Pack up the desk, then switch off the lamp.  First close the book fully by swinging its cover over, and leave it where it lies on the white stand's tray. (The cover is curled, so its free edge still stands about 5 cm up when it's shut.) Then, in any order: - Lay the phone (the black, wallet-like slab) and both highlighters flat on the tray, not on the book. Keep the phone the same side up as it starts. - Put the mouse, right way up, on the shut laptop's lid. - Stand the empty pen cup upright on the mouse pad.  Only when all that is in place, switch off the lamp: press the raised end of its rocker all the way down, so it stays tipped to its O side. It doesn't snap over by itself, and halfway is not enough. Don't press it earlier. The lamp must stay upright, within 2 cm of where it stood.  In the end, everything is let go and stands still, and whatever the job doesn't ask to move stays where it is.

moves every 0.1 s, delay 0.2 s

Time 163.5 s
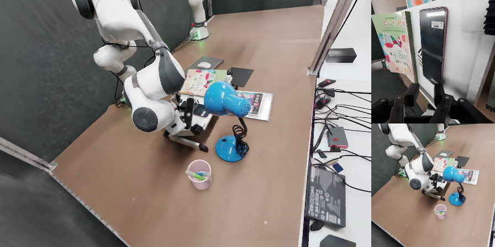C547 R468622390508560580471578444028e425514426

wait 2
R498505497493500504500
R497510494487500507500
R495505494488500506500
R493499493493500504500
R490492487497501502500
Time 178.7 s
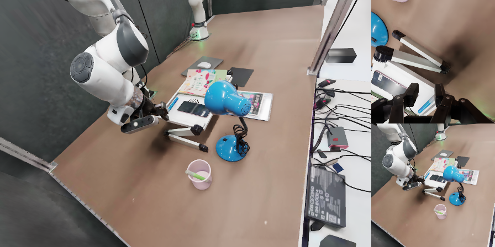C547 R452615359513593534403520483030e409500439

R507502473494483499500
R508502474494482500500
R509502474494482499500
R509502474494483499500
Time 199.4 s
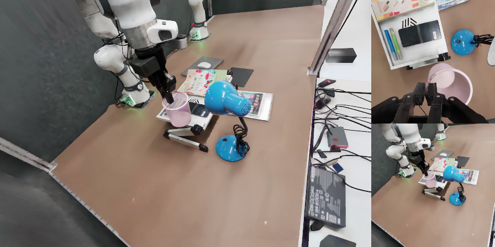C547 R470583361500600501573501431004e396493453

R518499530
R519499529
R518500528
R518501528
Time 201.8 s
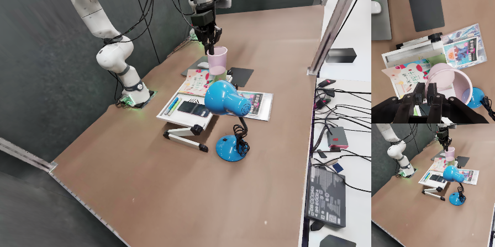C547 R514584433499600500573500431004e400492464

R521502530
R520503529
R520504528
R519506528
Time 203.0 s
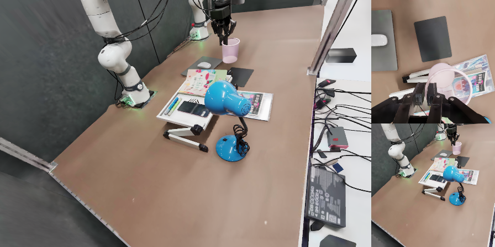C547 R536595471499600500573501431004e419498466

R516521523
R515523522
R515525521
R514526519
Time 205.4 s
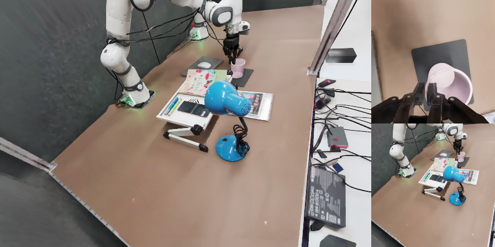C547 R551640498499600500573501431004e447519471

R502504499500500499526
R502504499500500499524
R501501500500500500517
R501500501500501500511
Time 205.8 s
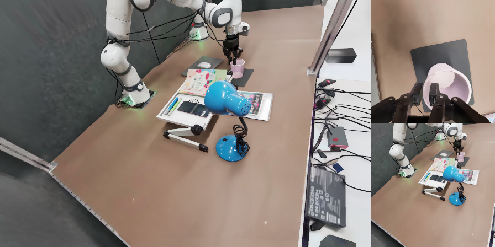C547 R552641498500600500573500431019e447519471

hold
hold
hold
hold
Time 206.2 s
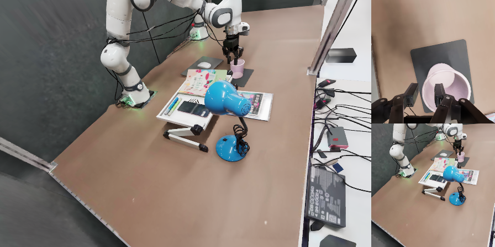C547 R552641498500600500572500431030e446518471

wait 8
R500482500
R500465499
R498453486499507502500
R495456474498514504500
R497475465496518504500
R497487469496518504500
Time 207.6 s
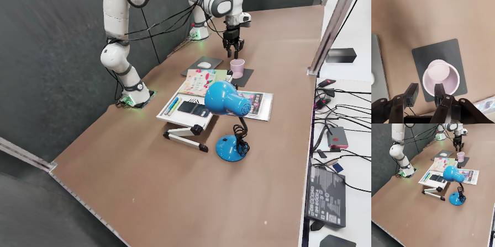C547 R552625492498600498564500423030e443515471

R496494471496517503500
R498492468495517503500
R498490466495518503500
R497491468495518503500
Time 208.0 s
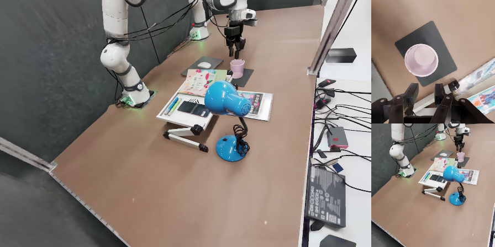C547 R551620478492599493542497409030e443514469

R498493468494517502500
R497493468494517502500
R498494468494517502500
R497494467493517502500
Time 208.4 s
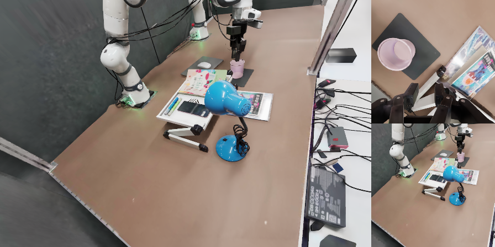C547 R549617463485598487513489401030e444516467

R497496467493517501500
R497497469493517501500
R496498468493517501500
R496499467492517501500
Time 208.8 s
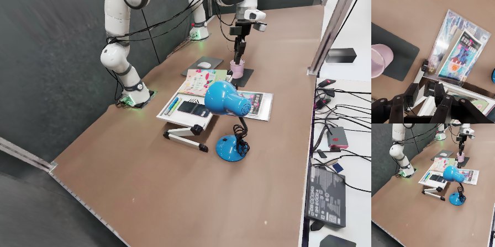C547 R548615449479596482487479403030e446518466

R496501467492517500500
R495502467492517500500
R495505468492516500500
R494506468492516500500
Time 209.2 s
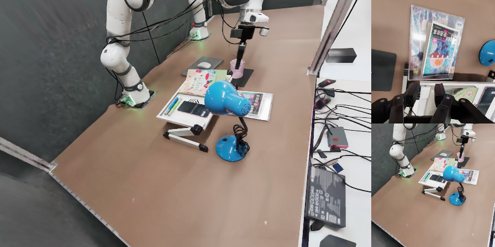C547 R546615437474594477466469411030e448521465

R493507469491516500500
R491507468491516499500
R491509469491516499500
R490510469491516499500
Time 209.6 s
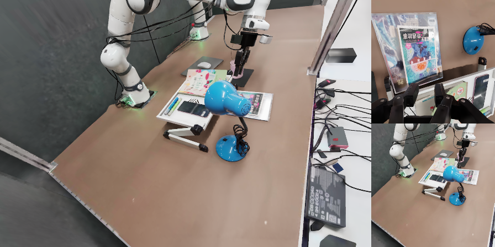C547 R543618423468590472446458427030e451524463

R490511470490516499494
R490511471490516498494
R489510471490515498492
R488511470490515498500
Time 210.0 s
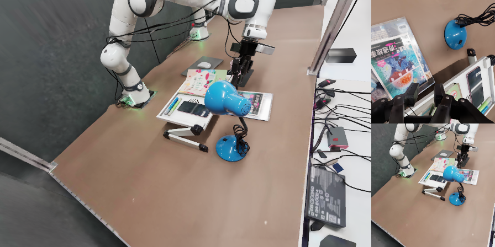C547 R539622410463587467430450449024e453528461

R488513470489515498493
R488513470489515497500
R488512471489514497494
R487512471489514497500
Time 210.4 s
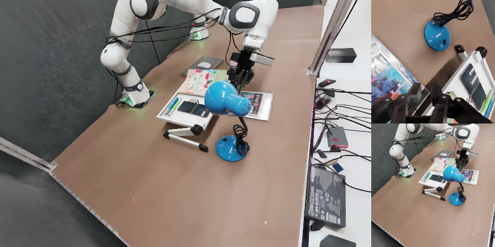C547 R533627396457582462418447479016e456532460

R487514471489514497493
R487514471489514496500
R488513471488514496494
R488512471488513496500
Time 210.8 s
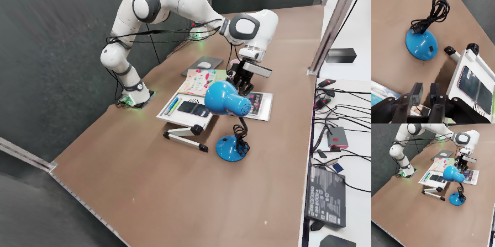C547 R527632384452577458414450506009e458536458

R493509483493507498500
R494508485494506498500
R493506484493508498500
R491509481493508498500
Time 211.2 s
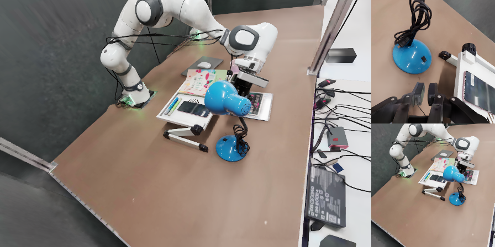C547 R524636376450574455414455524007e459540457

R495507489496504499500
R497503493497503498493
R496502492496504498493
R494505490497504499495
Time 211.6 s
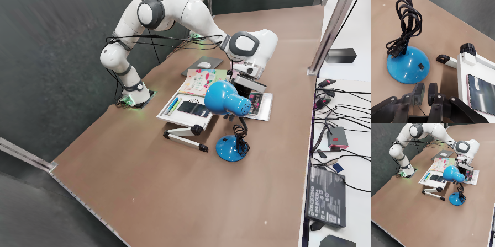C547 R522637372448571453415459532006e460542456

R496506491497503499500
R498504493498503499500
R497503494498503499500
R496504494498503499500
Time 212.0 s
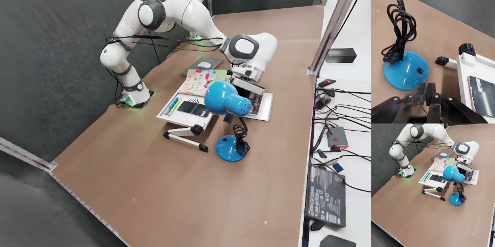C547 R521639368447570452416462538000e461544455

R497505495498502499500
R499503497
R499502499
hold
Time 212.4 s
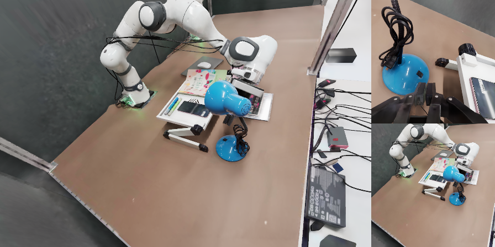C547 R520640367446569452416464542000e461545455

hold
hold
R498501499
hold
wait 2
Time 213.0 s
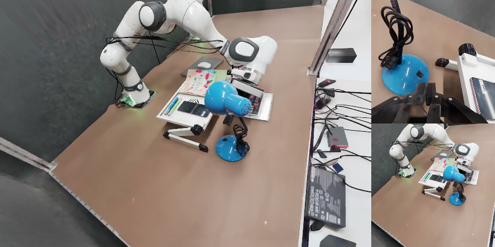C547 R520640366446569451417464542000e461545455

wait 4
R492506489
R485510480
R483511475
R489506483
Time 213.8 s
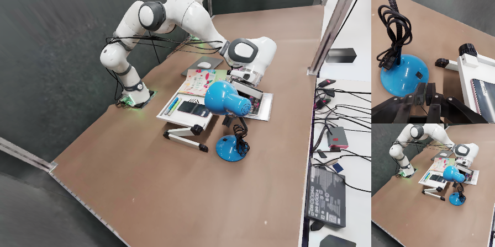C547 R517642363446569452417464542000e461544454

R493505491
R494507492
R494507490
R496505491
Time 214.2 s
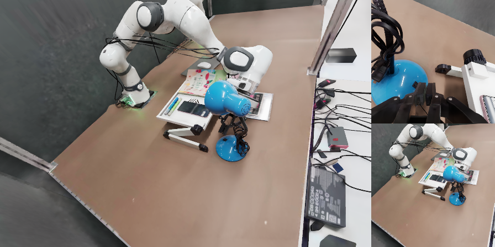C547 R512646357446570452416464542000e460544451

R498505496
R500506499
R501506499
R501506499
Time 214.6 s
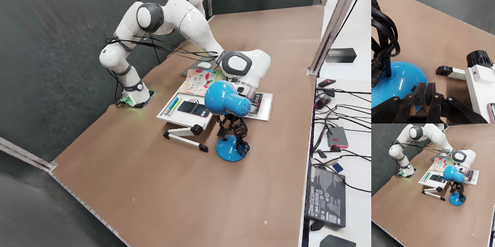C547 R511648356446570452416464541000e460545451

R501506499
R501506499
R501504499
R501503499
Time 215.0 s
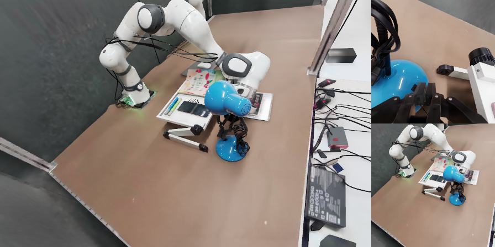C547 R511649356446569452417464542000e461546451

R501503499
R501503499
R501503499
R501503499
R501503499
R501503499
R504492501500500500514
R506481504500500500508
R513477513500500500540
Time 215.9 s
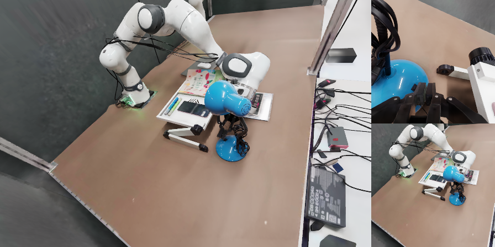C547 R512649356446569452416464542002e461545451

R515483518500500500533
R514492518500500501531
R510494512499501501524
R507495505499501500518
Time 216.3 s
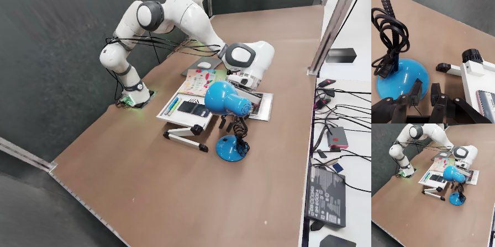C547 R517642362447570452416464541024e460544453

R506496505500500500532
R505497506500500500525
R506496507500501500519
R505496506500501500512
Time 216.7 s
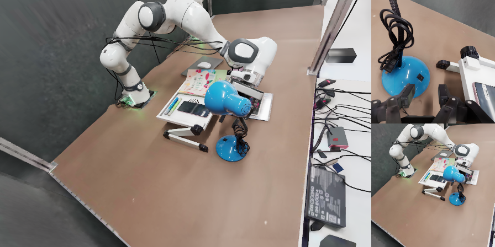C547 R520640365447570452416464541054e461545454

R505497504500500501505
R505498504
R505498505
R503498503
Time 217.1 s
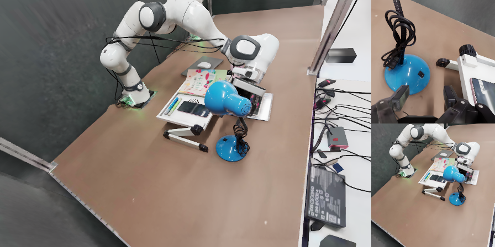C547 R522638367446570452416464541063e461545454

hold
hold
hold
hold
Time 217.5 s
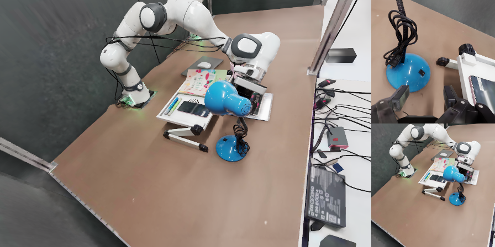C547 R522638368446569452416464541063e462546455

hold
hold
hold
hold
hold
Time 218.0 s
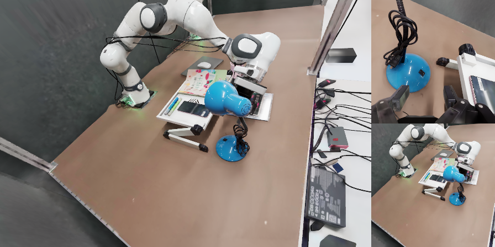C547 R523638368446569452417464541063e462546454

hold
hold
hold
hold
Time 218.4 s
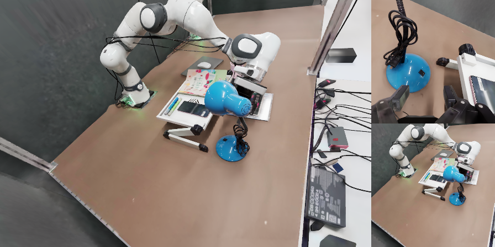C547 R523638368446569452417464541063e462546454

hold
hold
hold
hold
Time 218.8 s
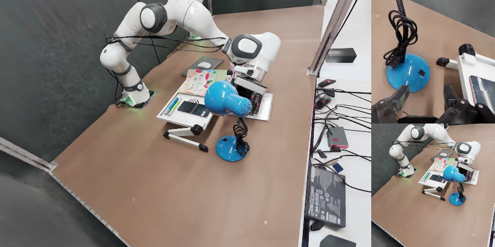C547 R523638368446569452417464541063e462546454

hold
hold
hold
hold
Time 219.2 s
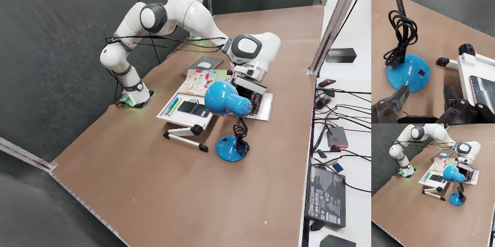C547 R523638368446569452417464541063e462546454

done
